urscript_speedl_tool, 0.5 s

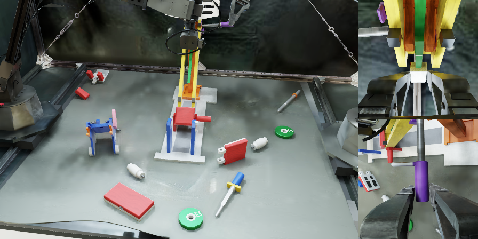R 153 334 1001, -49 79 -37, 10 47 88, 13. L 46 289 1048, 11 24 97, -99 2 11, 21. Camera 587, 0 56 83, 100 0 0

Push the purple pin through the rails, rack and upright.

speedl(in_tool([0.002, 0.000, 0.002, 0.00, 0.00, 0.00]), a=5) # right
rq_move(231) # right
speedl(in_tool([-0.002, -0.001, 0.003, 0.00, 0.00, 0.00]), a=5) # left
rq_move(255) # left
